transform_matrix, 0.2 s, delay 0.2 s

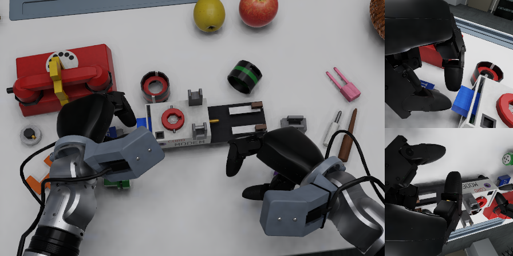R 214 -56 78, -17 57 -80, 83 52 19, 26, tips 4 67 127, 3 100 122, -41 42 60. L 322 110 44, 6 -45 -89, -98 12 -13, 11, tips 7 -74 117, 3 -100 123, -40 -49 61. Camera 54 30 776, 34 -3 -94, -8 -100 0
right matrix: -0.527 0.832 -0.172 0.214 0.635 0.520 0.571 -0.056 0.565 0.192 -0.803 0.078; gripper: 0.026; thumb: 0.004 0.067 0.127; index: 0.003 0.100 0.122; middle: -0.041 0.042 0.060
left matrix: -0.166 -0.984 0.065 0.322 -0.883 0.119 -0.453 0.110 0.438 -0.132 -0.889 0.044; gripper: 0.011; thumb: 0.007 -0.074 0.117; index: 0.003 -0.100 0.123; middle: -0.040 -0.049 0.061

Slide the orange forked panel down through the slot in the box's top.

right matrix: -0.526 0.833 -0.173 0.214 0.634 0.519 0.573 -0.056 0.566 0.192 -0.801 0.078; gripper: 0.032
left matrix: -0.298 -0.953 0.057 0.313 -0.913 0.267 -0.309 0.139 0.279 -0.145 -0.949 0.054; gripper: 0.041; thumb: 0.005 -0.063 0.119; index: 0.001 -0.109 0.126
